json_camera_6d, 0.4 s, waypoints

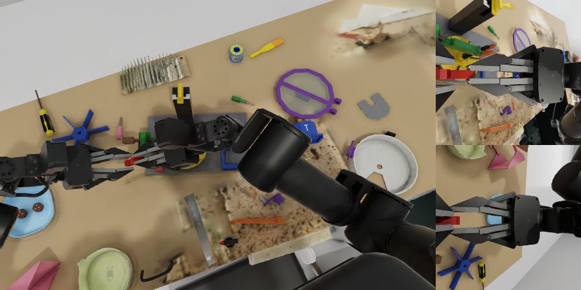R -161 28 634, -88 26 40, -19 -96 19, 10. L -204 40 646, 82 -5 58, 20 96 -20, 24. Camera 822, 0 -36 -93
{"right": {"position": [-0.161, 0.028, 0.634], "rotation": [-0.434, -0.094, -0.896, -0.191, -0.962, 0.194], "gripper": 0.010}, "left": {"position": [-0.204, 0.040, 0.646], "rotation": [0.543, -0.277, -0.793, 0.200, 0.960, -0.198], "gripper": 0.024}}

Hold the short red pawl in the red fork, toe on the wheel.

{"right": {"position": [-0.160, 0.029, 0.634], "rotation": [-0.434, -0.094, -0.896, -0.192, -0.962, 0.194], "gripper": 0.000}, "left": {"position": [-0.242, 0.043, 0.619], "rotation": [0.546, -0.276, -0.791, 0.201, 0.960, -0.196], "gripper": 0.025}}
